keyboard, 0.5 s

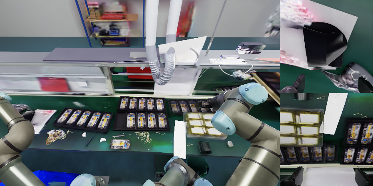R 374 571 423, -1 88 47, -100 -3 3, 87. L -1106 808 567, -6 91 41, -98 2 -19, 88. Camera 990, -1 72 69, 100 1 0

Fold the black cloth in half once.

L> a1 f1 x1
